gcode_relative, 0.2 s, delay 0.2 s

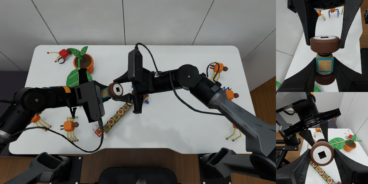R 220 55 334, 4 89 -45, 100 -2 4, 51. L 220 97 308, 36 -65 -67, -93 -21 -30, 31. Camera -1 -1 854, 38 -1 -93, -2 -100 1

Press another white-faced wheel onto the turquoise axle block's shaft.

T1 G91 G1 X0.4 Y-1.9 Z0.7 A0.0 B0.0 C0.0 S10.1
T2 G91 G1 X-0.1 Y-0.3 Z0.7 A0.0 B0.0 C0.0 S0.0
